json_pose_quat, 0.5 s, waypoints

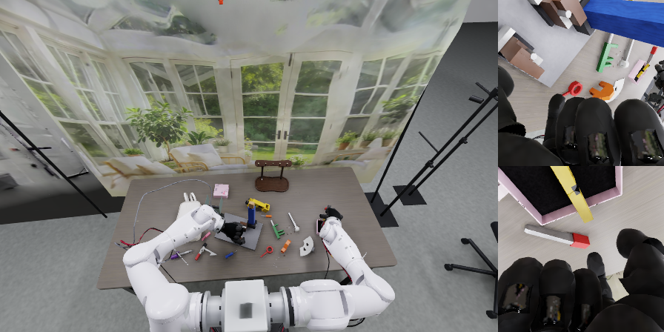R 511 -476 71, 52 37 -77, -51 86 6, 30, tips -20 -130 207, -8 -163 200, -10 -118 108, 4 -116 106, 15 -113 97. L 393 39 117, 25 -8 -96, -36 -93 -1, 50, tips -30 128 201, -13 179 193, -8 128 111, 4 125 96, 20 119 86. Camera -103 -8 1268, 65 -3 -76, -5 -100 -1
{"right": {"position": [0.511, -0.476, 0.071], "rotation": [0.318, -0.241, 0.909, 0.117], "gripper": 0.030, "thumb": [-0.020, -0.130, 0.207], "index": [-0.008, -0.163, 0.200], "middle": [-0.010, -0.118, 0.108], "ring": [0.004, -0.116, 0.106], "little": [0.015, -0.113, 0.097]}, "left": {"position": [0.393, 0.039, 0.117], "rotation": [0.018, 0.974, -0.182, 0.131], "gripper": 0.050, "thumb": [-0.030, 0.128, 0.201], "index": [-0.013, 0.179, 0.193], "middle": [-0.008, 0.128, 0.111], "ring": [0.004, 0.125, 0.096], "little": [0.020, 0.119, 0.086]}}

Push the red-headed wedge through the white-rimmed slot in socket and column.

{"right": {"position": [0.520, -0.550, 0.052], "rotation": [0.255, -0.198, 0.945, 0.057], "gripper": 0.028, "little": [0.015, -0.113, 0.096]}, "left": {"gripper": 0.052, "thumb": [-0.029, 0.128, 0.201], "index": [-0.013, 0.178, 0.193]}}
